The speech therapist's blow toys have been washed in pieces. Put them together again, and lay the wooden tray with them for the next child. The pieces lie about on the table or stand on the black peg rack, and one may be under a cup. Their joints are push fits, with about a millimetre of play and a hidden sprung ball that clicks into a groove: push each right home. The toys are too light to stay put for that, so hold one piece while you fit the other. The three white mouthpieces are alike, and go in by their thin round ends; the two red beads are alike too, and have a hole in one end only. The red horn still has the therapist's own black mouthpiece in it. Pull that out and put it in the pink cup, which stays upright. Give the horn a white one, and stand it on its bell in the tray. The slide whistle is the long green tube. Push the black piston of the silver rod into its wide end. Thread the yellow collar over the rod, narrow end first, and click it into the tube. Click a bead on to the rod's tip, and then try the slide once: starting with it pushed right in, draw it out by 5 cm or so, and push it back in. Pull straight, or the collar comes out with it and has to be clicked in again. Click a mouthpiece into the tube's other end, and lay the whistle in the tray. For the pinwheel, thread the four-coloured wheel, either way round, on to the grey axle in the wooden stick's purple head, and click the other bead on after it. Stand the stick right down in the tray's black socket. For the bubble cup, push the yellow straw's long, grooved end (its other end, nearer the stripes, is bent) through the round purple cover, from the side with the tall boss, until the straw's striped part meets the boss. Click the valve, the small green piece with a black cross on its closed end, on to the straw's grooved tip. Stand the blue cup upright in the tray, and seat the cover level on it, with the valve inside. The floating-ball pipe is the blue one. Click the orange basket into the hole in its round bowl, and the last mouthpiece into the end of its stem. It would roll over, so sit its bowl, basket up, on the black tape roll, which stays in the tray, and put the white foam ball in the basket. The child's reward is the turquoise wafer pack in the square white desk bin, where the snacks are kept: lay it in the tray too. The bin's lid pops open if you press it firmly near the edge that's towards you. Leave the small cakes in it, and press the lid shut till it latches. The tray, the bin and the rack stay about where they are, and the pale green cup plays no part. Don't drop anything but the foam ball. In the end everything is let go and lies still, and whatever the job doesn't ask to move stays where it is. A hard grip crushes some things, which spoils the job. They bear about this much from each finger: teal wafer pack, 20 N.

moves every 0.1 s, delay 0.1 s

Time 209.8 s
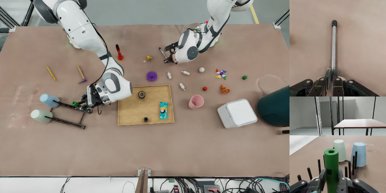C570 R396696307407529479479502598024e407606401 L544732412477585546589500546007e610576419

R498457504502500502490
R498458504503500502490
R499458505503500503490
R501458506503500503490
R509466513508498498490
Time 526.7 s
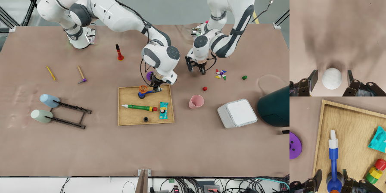C570 R511714343477597494529501404041e431624416 L608731387537593506485500599057e618569433

hold
L499500500500500500460
L499500500500500500460
L499500500500500500460
L499500500500500500462
L499500500500500500464
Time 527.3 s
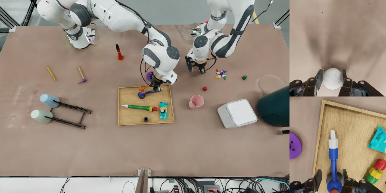C570 R511714343477597493529501404041e431624416 L608731387537593506485500599037e618569433

L499500500500500500464
L499500500500500500464
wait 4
R495486500500502499500 L499493500
R490472499500504499500 L499486500
R485459499500505498500 L499480500
R478445498500506498500 L487468495500500502490
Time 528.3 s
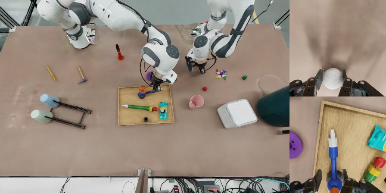C570 R511711343477597493527500404041e430621417 L608731387537593506485500599037e618569433

R471436499501507497500 L476457491499499503490
R465442499501508498500 L465456486499499504490
R460450500502507498500 L458459484498499505490
R459460501502507499500 L456465485499499506490
R455473501503506499500 L455472486500499506490
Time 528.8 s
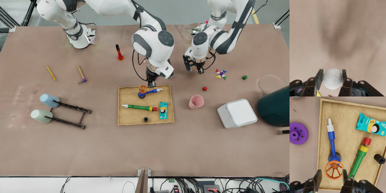C570 R502689340481598493519497402041e422604419 L598722382533594504482502598037e619567439

R453481500502506498500 L455476487500499506490
R452486499502506497500 L455479487501499506490
R450492498501506497500 L453480487501499506490
R449495498501506497500 L452482486502498506490
R449497498501506497500 L451485486502498506490
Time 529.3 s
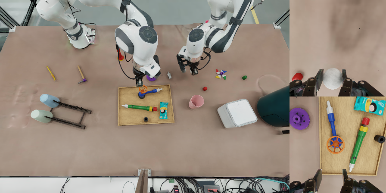C570 R486682339482598496512498401041e411590422 L583715375525597500480505598037e618567441

R449498498501506497500 L450487486503498506490
R449499498501506497500 L448489486503498506490
R450498497501506496500 L448489486503497506490
R451498496501505496500 L447489486503497506490
R451498495501505496500 L447488486503497506490
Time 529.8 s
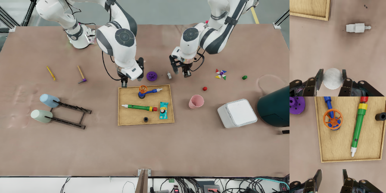C570 R467682338484599498504499400041e401581425 L567710367518598498478506597037e615568438

R452499495501505496500 L447488487503496507490
R453503495501504496500 L447488487503496507490
R453506495501504496500 L447487487503496507490
R455508495501504496500 L447487487503496507490
R461512495501503496500 L446487487503496507490
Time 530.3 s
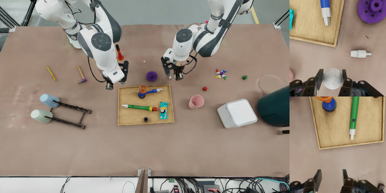C570 R448684336486599500495499400041e392575428 L551706360510599496475506597037e611570432

R468516495501503496500 L445487487504497507490
R474518495501503496500 L445487487504497507490
R480517495501502496500 L445487487504497507490
R485514495501502496500 L444486487504496507490
R488511494501502496500 L445486488504496507490
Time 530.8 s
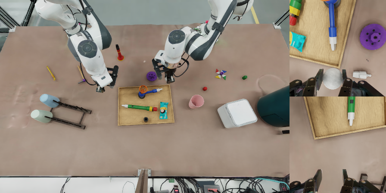C570 R436692335487599500490499400041e388574428 L535702352503600495472506596037e606574427

R494505494501501496500 L444486488504497507490
R499501494501501496500 L444486487504497507490
R502498495501500496500 L444486487504497507490
R504496495501500496500 L444486487504497508490
R504496495501500496500 L443485487504497508490
